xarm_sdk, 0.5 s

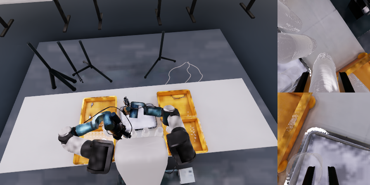R 415 87 120, 40 26 -88, 36 -93 -10, 20. L 172 135 194, -19 -28 -94, -82 57 0, 45. Camera -145 6 1334, 52 -2 -85, -9 -100 -2
right.set_servo_cartesian([414.6, 87.4, 119.6, -173.3, -27.4, 18.4])
right.set_gripper_position(346)
left.set_servo_cartesian([172.4, 135.3, 193.5, 179.8, -19.7, -124.7])
left.set_gripper_position(793)

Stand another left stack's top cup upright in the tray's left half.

right.set_servo_cartesian([414.6, 87.2, 119.4, -173.2, -27.4, 18.2])
right.set_gripper_position(355)
left.set_servo_cartesian([172.1, 134.0, 192.8, 179.8, -19.8, -124.7])
left.set_gripper_position(850)
